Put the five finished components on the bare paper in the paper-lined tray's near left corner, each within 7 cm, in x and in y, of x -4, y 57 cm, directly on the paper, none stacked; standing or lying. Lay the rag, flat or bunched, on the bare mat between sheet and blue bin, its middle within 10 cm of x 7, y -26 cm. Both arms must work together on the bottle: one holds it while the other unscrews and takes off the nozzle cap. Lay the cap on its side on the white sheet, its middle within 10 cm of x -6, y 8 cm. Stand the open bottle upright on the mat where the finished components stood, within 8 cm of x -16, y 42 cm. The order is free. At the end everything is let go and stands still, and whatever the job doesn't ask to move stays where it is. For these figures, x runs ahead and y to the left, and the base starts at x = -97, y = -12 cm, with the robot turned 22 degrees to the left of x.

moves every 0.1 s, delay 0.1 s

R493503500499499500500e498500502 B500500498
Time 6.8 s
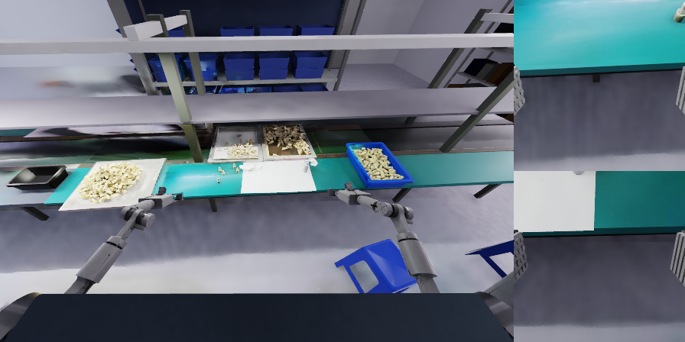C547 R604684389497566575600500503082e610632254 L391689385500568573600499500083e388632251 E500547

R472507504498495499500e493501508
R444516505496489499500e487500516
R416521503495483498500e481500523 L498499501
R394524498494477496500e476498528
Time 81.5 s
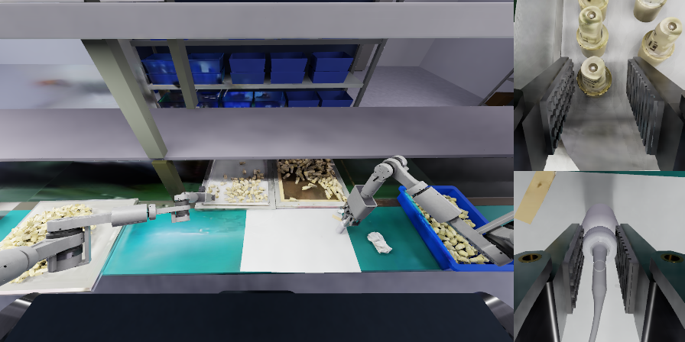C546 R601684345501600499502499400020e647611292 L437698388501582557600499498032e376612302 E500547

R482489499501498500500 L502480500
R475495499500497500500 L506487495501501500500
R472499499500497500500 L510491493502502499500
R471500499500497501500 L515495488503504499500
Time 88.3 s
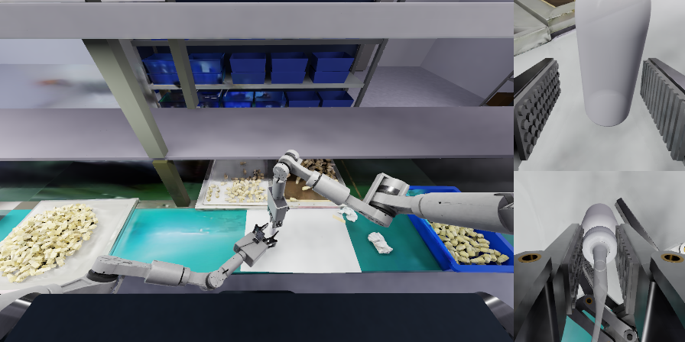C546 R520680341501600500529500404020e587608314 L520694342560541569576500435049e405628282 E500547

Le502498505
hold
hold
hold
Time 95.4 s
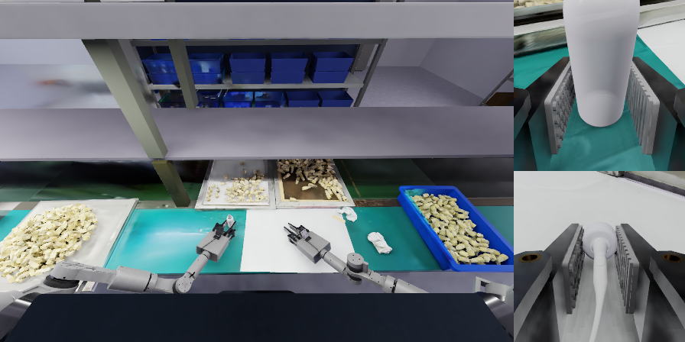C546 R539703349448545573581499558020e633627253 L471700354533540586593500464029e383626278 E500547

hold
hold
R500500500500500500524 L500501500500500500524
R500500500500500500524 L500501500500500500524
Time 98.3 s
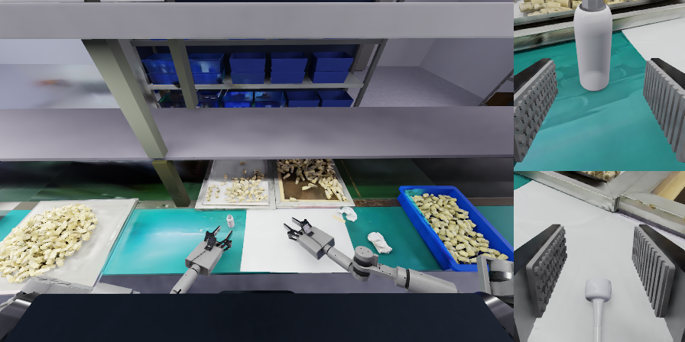C546 R539692349448545573581500558042e643622263 L467692339533541585593499464052e374626269 E500547

done
